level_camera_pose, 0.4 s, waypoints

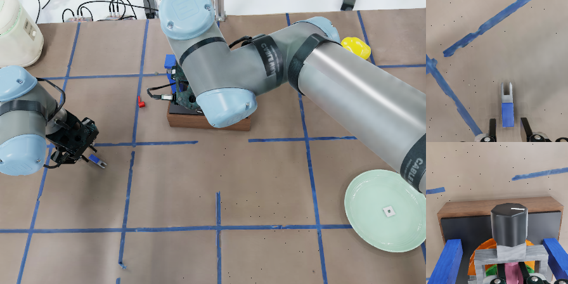R -50 608 428, 1 96 28, -100 -2 9, 16. L -377 766 331, 7 100 -4, -54 0 -84, 28. Camera 802, -5 91 42, 100 5 0
R488652357501596528400498509016 L406691333507600496446500416028

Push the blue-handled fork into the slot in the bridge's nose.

R488652357501596528400498509005 L406695333507600496446500416028
